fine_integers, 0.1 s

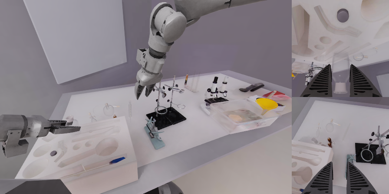R 271 42 354, 39 22 -89, 50 -86 0, 44. L 179 369 239, 67 -44 -60, 55 84 0, 58. Base. Camera -235 23 636, 87 0 -50, 0 -100 0
27095,4234,35407,-28436,-7714,-6811,4365,17929,36913,23910,6322,21354,-3204,5794,0,0,0

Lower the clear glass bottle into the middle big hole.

27455,1680,35738,-28597,-7264,-6758,4448,16426,39474,23841,5917,21444,-2978,5157,-29,2,1
